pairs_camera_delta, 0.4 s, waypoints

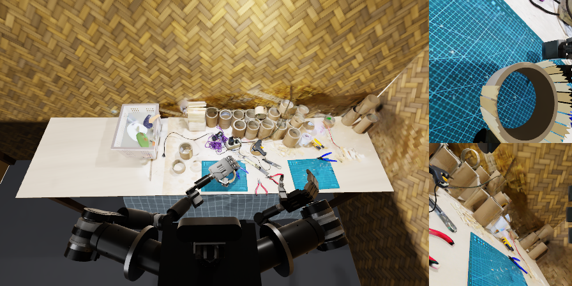R 440 201 1248, -2 -61 79, -100 3 -1, 114, tips -112 -40 144, -162 -174 130, -136 -195 131, -109 -214 123. L 91 225 1433, -3 50 86, 27 -83 49, 75, tips -107 49 141, -137 147 133, -109 163 134, -79 176 130. Camera 1378, 2 -51 -86

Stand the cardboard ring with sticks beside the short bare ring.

R: position x=-2 y=+2 z=+1 ring ring_x=+0 ring_y=+0 ring_z=+0 | L: position x=+1 y=-10 z=-12 rotation rx=+0.1 ry=+0.8 rz=+0.7 grip=-7 thumb thumb_x=+2 thumb_y=-1 thumb_z=+0 index index_x=+2 index_y=-2 index_z=-1 middle middle_x=+2 middle_y=-2 middle_z=-1 ring ring_x=+4 ring_y=-6 ring_z=-1
